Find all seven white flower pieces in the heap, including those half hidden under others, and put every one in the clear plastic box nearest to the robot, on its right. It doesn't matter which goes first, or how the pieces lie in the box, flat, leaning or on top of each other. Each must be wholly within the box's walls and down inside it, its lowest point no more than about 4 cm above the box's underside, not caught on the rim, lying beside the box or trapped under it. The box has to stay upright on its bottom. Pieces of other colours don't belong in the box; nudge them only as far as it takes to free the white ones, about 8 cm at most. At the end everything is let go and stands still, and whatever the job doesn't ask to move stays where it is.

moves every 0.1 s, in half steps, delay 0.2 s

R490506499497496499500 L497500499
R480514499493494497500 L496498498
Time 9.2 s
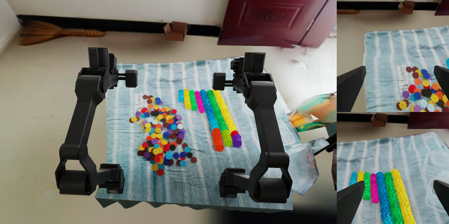C557 R567645387502561579600500497085 L452641390505562578600502492086

R453532497487484491495 L492498498
R434544497485478488495 L488498496
R410562496479468485492 L485500495
R397570495475464483500 L482498495
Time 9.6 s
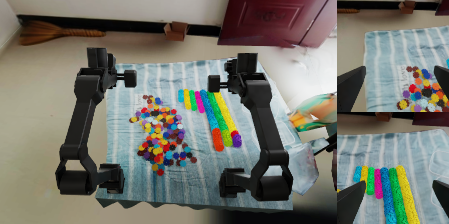C557 R557651386497566575600496508077 L451641390505562578600501493086

R389574493471462481491 L478496495
R390572495471462481500 L477498493
R388570496474462481492 L477496493
R390572495474462481500 L474498493
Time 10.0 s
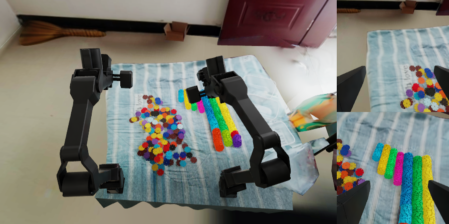C557 R535666385488580558593488534067 L447641389505562578600501493086

R390572495474462481491 L474498493
R390572495475462483500 L474498493
R390576495475464483492 L477498493
R393578493476466485500 L476496492
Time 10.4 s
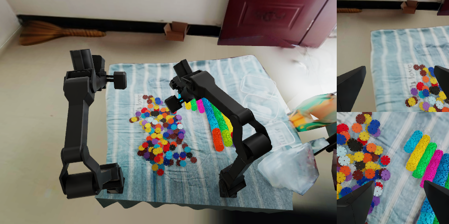C557 R513681384487591539579486560053 L441641388505562578600501493086

R396580493473466484486 L479498492
R399582494472464482488 L480496494
R419578495474464481500 L483496496
R435572494476464485500 L486496497
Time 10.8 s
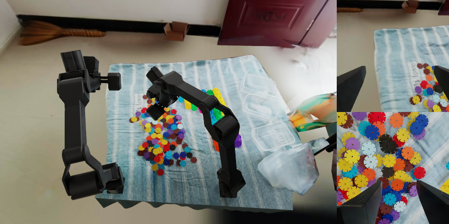C557 R492698382490598518561491579035 L437641386505562578600500493086

R462550496484476489500 L492496498
R476532499491486494500 L494498499
R490514499496496498500
R496504500
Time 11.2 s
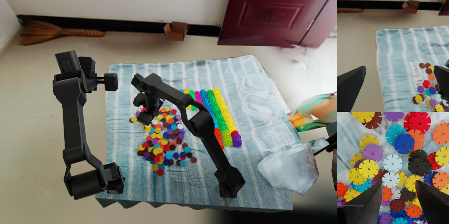C557 R482709381496600504545498589040 L435641386506562578600500493086

hold
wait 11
R493512500500498504500
R487524499499496510500
R485536498499494513500
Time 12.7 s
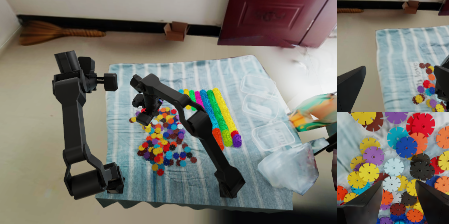C557 R481710381495600504544499590040 L435641386506562578600501493086

R483536499499494513500
R490528499500496507500
R499520498
R500508500
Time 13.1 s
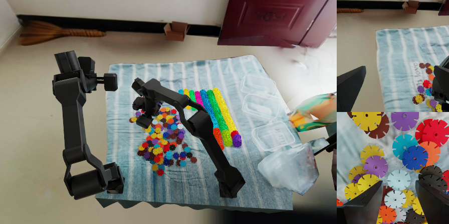C557 R479717381487599503541503591040 L435641386506562578600501492086

R502506499
hold
R502504499
hold
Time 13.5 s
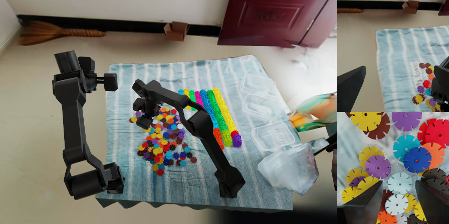C557 R479718381487599503541502591040 L435641386506562578600501492086

hold
R502502499500500500482
R500502500500500500482
R500502500500500500494
hold
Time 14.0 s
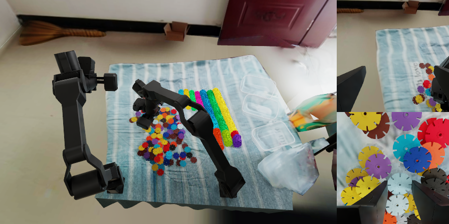C557 R479718381487599503541502591026 L435641386506562578600501492086

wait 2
R499488498500500500506
R499474498
R501466497
R502462496
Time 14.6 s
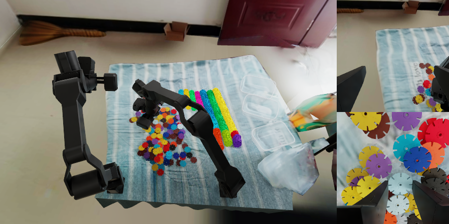C557 R479716380487599503541503591026 L435641386506562578600501492086

R502476496
R500490500
hold
hold
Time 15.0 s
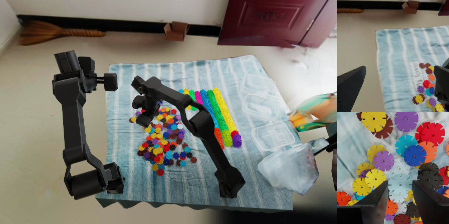C557 R479712380487599503541502591026 L435641386506562578600501492086

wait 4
R512494500500502500500
R524488497499504498500
R551478491499512498500
R574472486499518498500
R604472481498520497500
